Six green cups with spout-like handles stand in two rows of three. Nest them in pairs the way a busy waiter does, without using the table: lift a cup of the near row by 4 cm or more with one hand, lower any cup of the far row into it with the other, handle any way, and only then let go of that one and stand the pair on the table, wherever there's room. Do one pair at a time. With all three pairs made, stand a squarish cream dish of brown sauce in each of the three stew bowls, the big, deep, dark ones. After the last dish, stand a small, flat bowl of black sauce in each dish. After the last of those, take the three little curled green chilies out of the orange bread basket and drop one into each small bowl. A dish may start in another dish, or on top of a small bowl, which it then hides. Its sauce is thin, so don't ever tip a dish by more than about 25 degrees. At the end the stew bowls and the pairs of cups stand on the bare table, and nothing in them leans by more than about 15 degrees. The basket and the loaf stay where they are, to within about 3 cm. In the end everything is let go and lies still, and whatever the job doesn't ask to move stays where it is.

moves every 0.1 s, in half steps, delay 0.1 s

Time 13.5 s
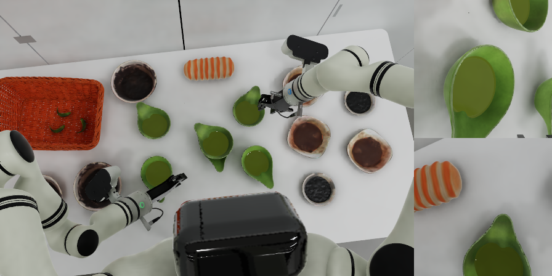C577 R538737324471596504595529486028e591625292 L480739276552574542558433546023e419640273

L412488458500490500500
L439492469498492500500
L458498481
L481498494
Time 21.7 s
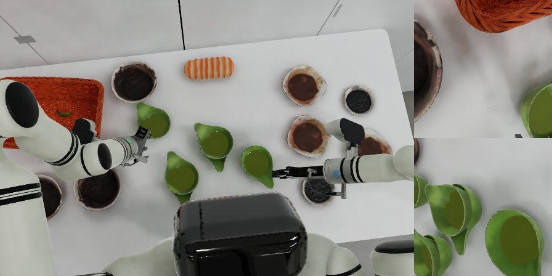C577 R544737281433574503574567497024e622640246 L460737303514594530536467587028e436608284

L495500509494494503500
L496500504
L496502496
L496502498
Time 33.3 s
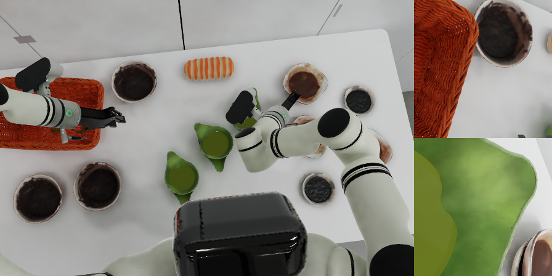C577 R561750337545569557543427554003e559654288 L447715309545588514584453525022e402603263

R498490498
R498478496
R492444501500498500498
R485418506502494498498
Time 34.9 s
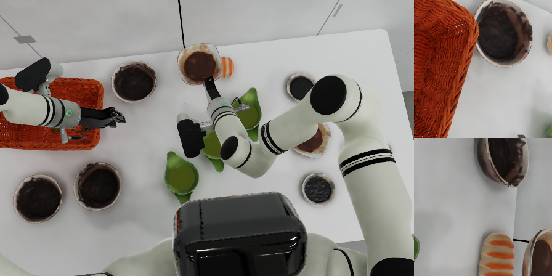C577 R495728339475569568476428565003e549633296 L447715309545588514584453525022e402603263

R371518503502444502498
R371528497500444500498
R384532495500450500498
R396534490500454500498
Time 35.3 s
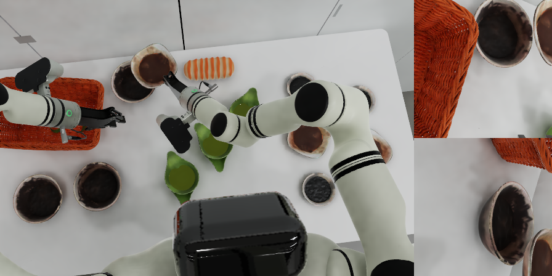C577 R469731342450568554454427550003e544634294 L447715309545588514584453525022e402603263

R433532488500468500498
R459526485498482500498
R481514490498492500498
R493504495
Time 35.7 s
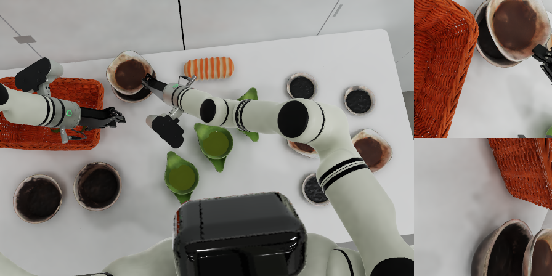C577 R457736341440568543445427540003e540642290 L447715309545588514584453525022e402603263

hold
hold
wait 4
R504510498498500500498
R506520497494500499498
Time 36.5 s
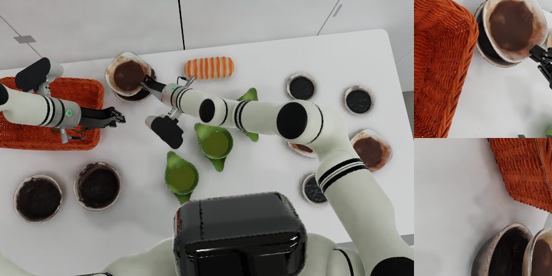C577 R457737340440568542445427540003e539643290 L447715309545588514584453525022e402603263

R509530495492500499498
R507534495494500499498
R503532492
R499528490
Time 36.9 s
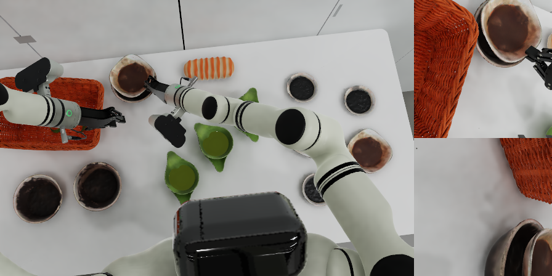C577 R458742341440570540445428542003e540647288 L447715309545588514584453525022e402603263

R499514494498500500514
R501502494498500500508
R509490491500500500505
R520486484
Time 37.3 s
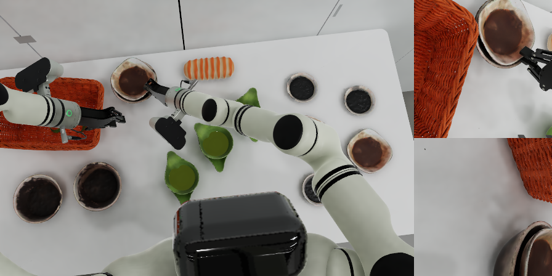C577 R458744339440570540444429543011e540649287 L447715309545588514584453525022e402603263

R542474483
R562464485
R594462485504508498505
R616462485504512496505
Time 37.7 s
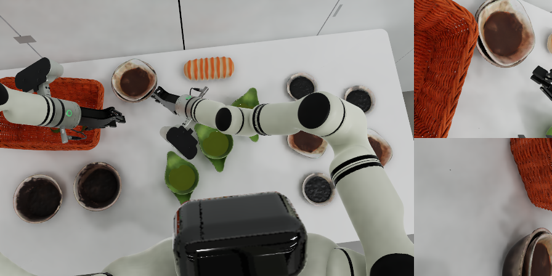C577 R467739332440570539444429542012e550641293 L447715309545588514584453525022e402603263

R625464482504512496510
R629464484506512497508
R631472477504512496505
R629478477504512498500
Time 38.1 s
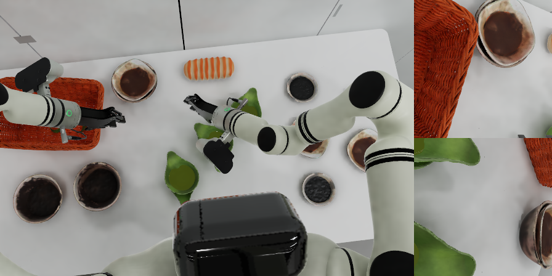C577 R491733326444570545445429544022e568633297 L447715309545588514584453525022e402603263

R630484475504512498500
R632490471504512496500
R632496469502512496500
R630500469502512498500
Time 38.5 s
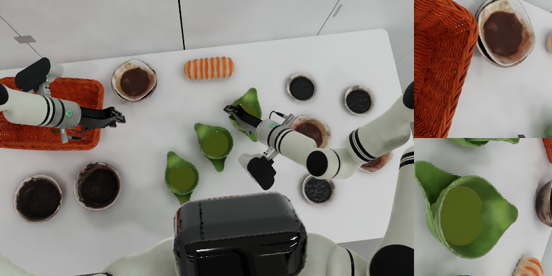C577 R517730319449570550447428545022e587630293 L447715309545588514584453525022e402603263

R631500467504510496500
R633502463502510496500
R631500463502512498500
R631500463504512496500
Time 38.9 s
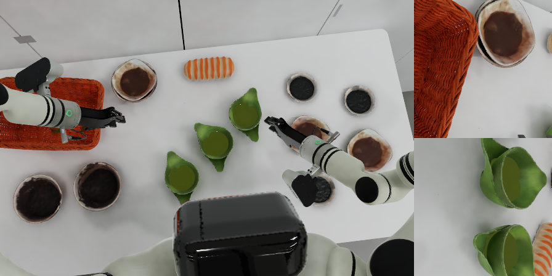C577 R542729312453569555449428547022e604628283 L447715309545588514584453525022e402603263

R633502463504510496500
R631502461502510496500
R631504461503510494500
R627508460502510496500
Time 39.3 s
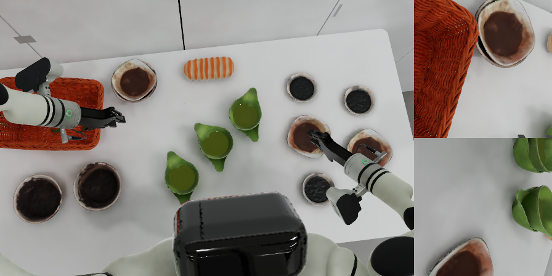C577 R569730304458568560451427548022e615626271 L447715309545588514584453525022e402603263

R627514460502510496500
R624518458502510496500
R622524458502508496500
R618532455502508498500
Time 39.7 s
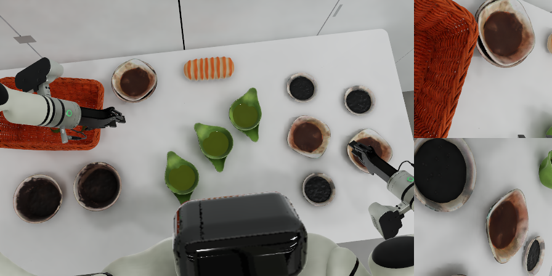C577 R595732297464567565453427549022e620628261 L447715309545588514584453525022e402603263

R602532457502508498500
R587532458500508498500
R558524470
R533516478
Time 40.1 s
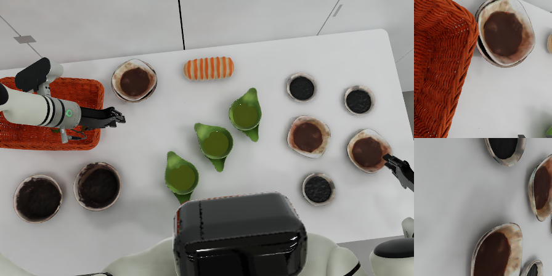C577 R617738291469567568454427550022e622637252 L447715309545588514584453525022e402603263

R513508489
R503504494
hold
hold
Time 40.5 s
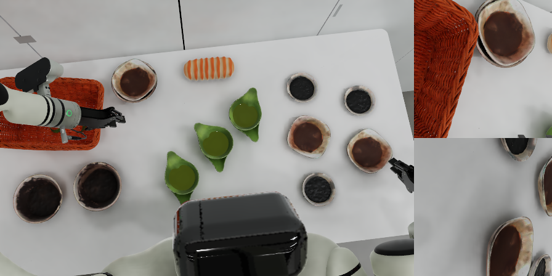C577 R620740289469567568454427551022e622641249 L447715309545588514584453525022e402603263

hold
R500512498
R502522498
R502542498
R502558500
R494554501
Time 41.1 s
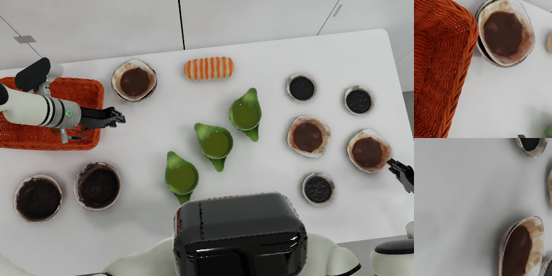C577 R621745289469567568453427551022e620646247 L447715309545588514584453525022e402603263

R487542505
R491526507
R493516505
R498512502502500500488
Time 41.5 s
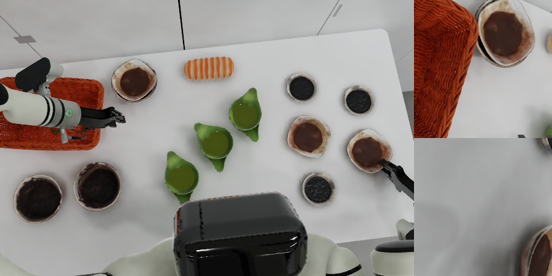C577 R619753290469567568454427551022e616655243 L447715309545588514584453525022e402603263

R502510502502500500488e489520487
R498508498500500502482
R498502498500500502489
hold
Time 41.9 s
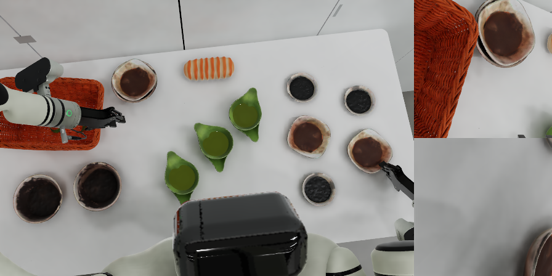C577 R619754291468566568454427550005e614657242 L447715309545588514584453525022e402603263

hold
R500486500
R500470500
R494444503
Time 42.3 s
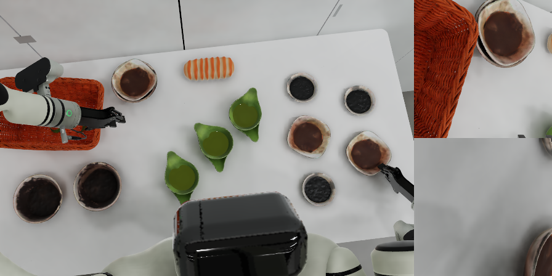C577 R618753289468566567455427551005e616655243 L447715309545588514584453525022e402603263

R486428502502496498496
R455446493502492498496
R428472482502486496496
R395494466500484500496
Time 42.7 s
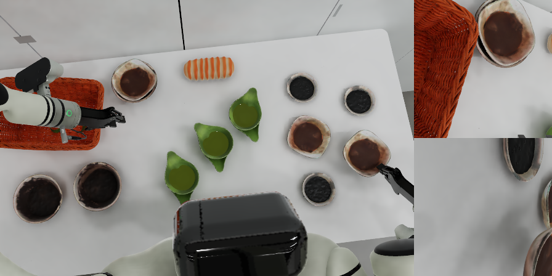C577 R610743287466566566452427548005e621643250 L447715309545588514584453525022e402603263

R387498463500482500496
R380502460500482502496
R378504460500482502496
R374506457500484502496
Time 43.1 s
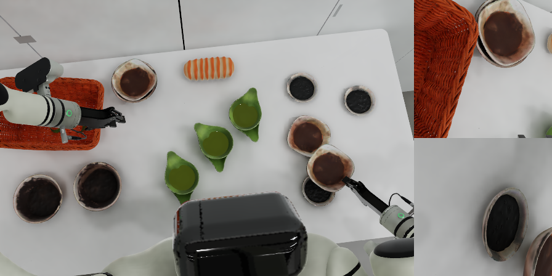C577 R586743278457567561445427541005e620642252 L447715309545588514584453525022e402603263

R374506457500482502497
R374506455498482502497
R372506453498484502497
R384504459500486504497
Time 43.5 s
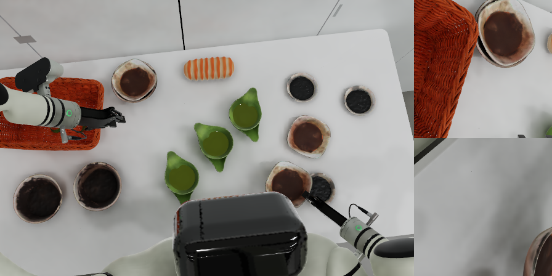C577 R560744269449567555439427532005e617648252 L447715309545588514584453525022e402603263

R394506460498486504497
R427504473498490502497
R452500482
R481502494
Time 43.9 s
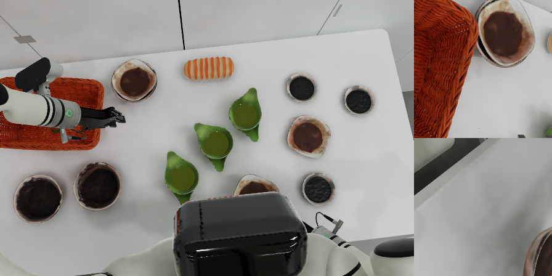C577 R541745262444566549438427527005e613655252 L447715309545588514584453525022e402603263

R490500497
hold
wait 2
R500512502
R502522502
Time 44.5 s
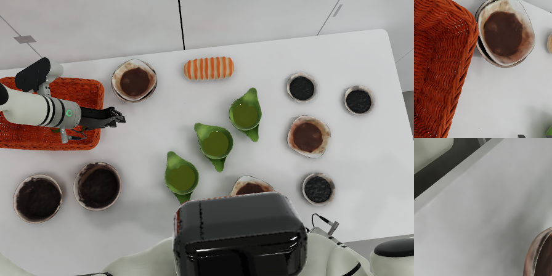C577 R540746261444566549438427528005e612657251 L447715309545588514584453525022e402603263

R502530502
R498532502
R496528502
R496522500
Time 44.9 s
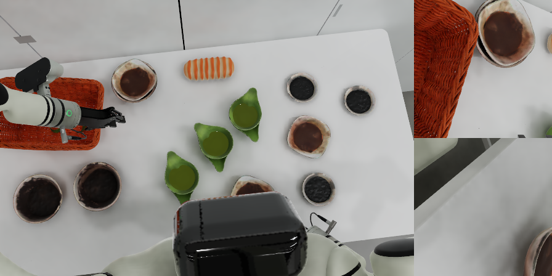C577 R540752262444567549438427528005e610660250 L447715309545588514584453525022e402603263

R498508498500498500514
R498498498500498500507
R511490491 L507502495494494501500
R524486485 L515506492488488501500
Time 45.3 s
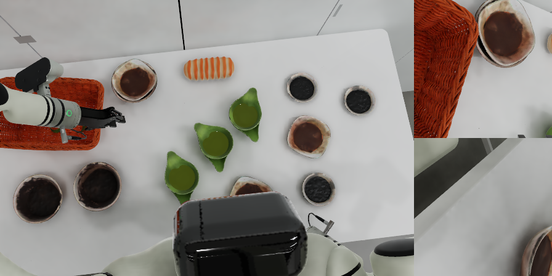C577 R540753261443566549438427527012e610661250 L447715309545588513584453527022e403603263

R541480491 L536512482478474501500
R552474502 L552518472470462501500
R567478544 L568520468464458500500
R573482581502502498500 L570522468460452501500
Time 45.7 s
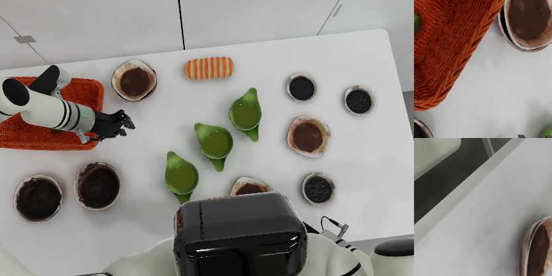C577 R548749261443567548438427529012e613655251 L454718304542591507574462555022e409601269

R583480604504500496505 L575522464458454501500
R586480608502500496505 L575524464458454501500
R590480613504498496510 L573526462458452501500
R588478613504498498507 L573526460458452501500
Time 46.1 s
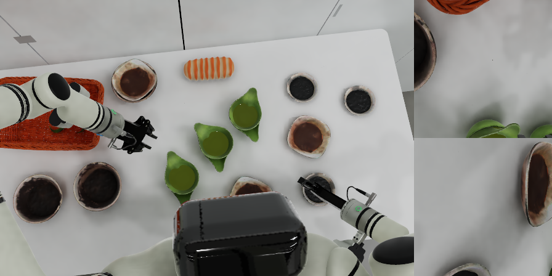C577 R564745280444566550439427530017e616644262 L468723297541591494546485587022e422603278

R581480604 L569526458457452503500
R569480597 L569526458458452501500
R547486566 L569526458456450501500
R529488542502500498500 L569526458456450501500
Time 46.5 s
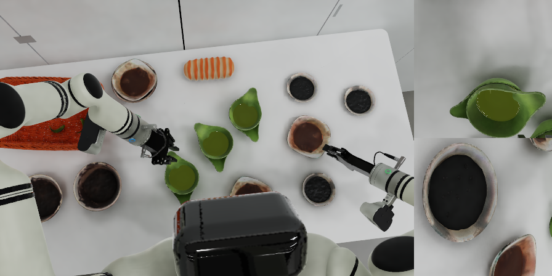C577 R580741300445566551439426530022e614637269 L482728290544588482509516598022e433609283

R512496515 L569526458456452501500
R505498509 L567526457456450501500
R502498504 L568526455456450501500
R504498504 L568526455456450501500
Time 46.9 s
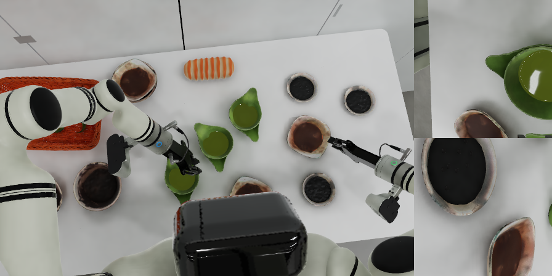C577 R582741303445566551439426530022e614636270 L496733283552581473472546584022e440619285

R504500502 L567526457458450501500
L568526455456450501500
L563524461460452501500
L558522464464456500500
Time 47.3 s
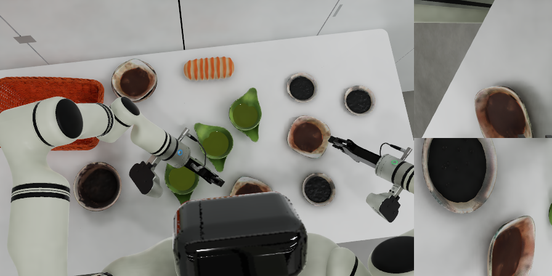C577 R582741303445566551439427529022e614636270 L509738275562573471445567550022e443629285

L541516473474470501500
L526510481484482500500
L513504493492492499500
L505502494
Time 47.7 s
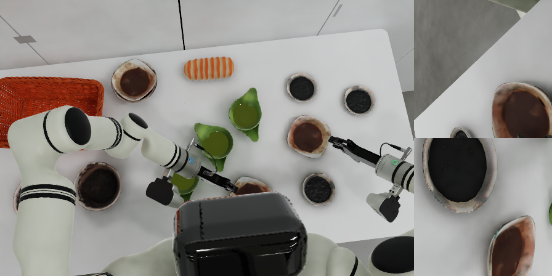C577 R582741303445566551439427529022e614636270 L516740271568568472437573527022e444635283

hold
L500502496
hold
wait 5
R500516500 L500512500
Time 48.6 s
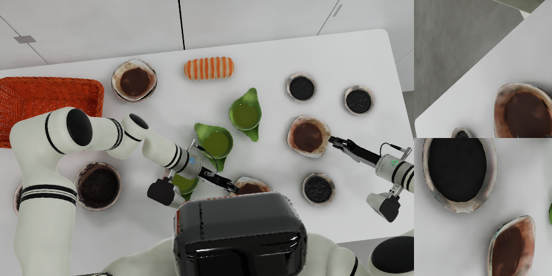C577 R582741304445566551439427529022e614637270 L517740271568568472437573526022e445636283

R500532500 L500522500
R494552497 L500540498500502500500
R494564497 L500552496
R486548498 L507546489500504500500
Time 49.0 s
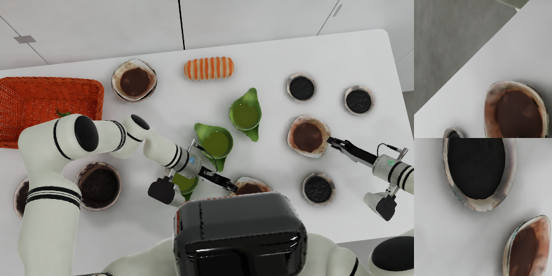C577 R583748304445566551438427529022e612643268 L516747272568568472437573527022e446641281

R480528500 L516534484
R489516505500500500490 L515520490
R498514502500500500490 L509514491
R500508500500502500482 L504510496498500500488
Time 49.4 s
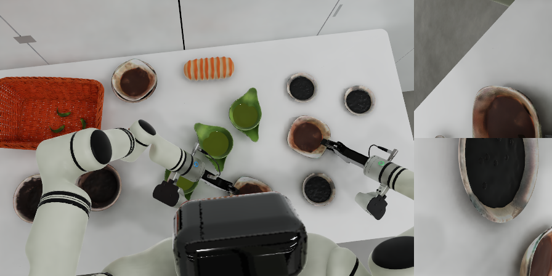C577 R581754305445566551438427529016e610649267 L518753270567568471438573528022e449648278

R496504498500500500487 L502508498500500500488
L502504498500500500483
L500502500500500500489
R500486498
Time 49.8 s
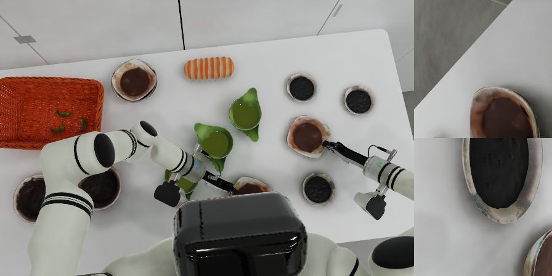C577 R581754305445566551438427529004e610649267 L519754270567568471437573527005e450650277

R500472498
R491442505 L500484500
R481420508500498498497 L500470500
R450420516502492498497 L487438507502492500496
